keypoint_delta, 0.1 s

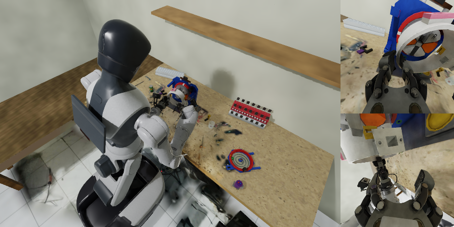R 76 1017 882, -25 63 74, 41 76 -51, 100. L -16 1026 1007, 53 -2 84, 79 -33 -51, 8. Camera 1164, 0 77 63, 100 0 0

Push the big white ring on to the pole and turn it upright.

R500500500498496502502503498 L501498506500505500513500493
